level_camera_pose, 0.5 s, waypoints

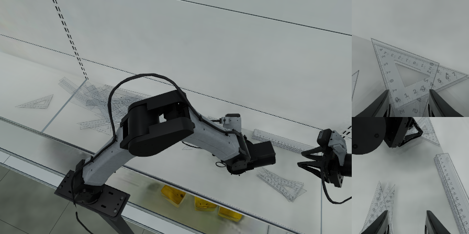R 359 617 291, -69 59 42, 52 0 85, 35. L 164 702 426, 0 54 84, 100 -3 2, 36. Camera 725, 0 82 58, 100 0 0
R590654323431559542552500585035 L541676357500554584600497502036

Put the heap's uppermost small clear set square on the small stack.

R590654323431559541552501585049 L541676356500554584600498502051
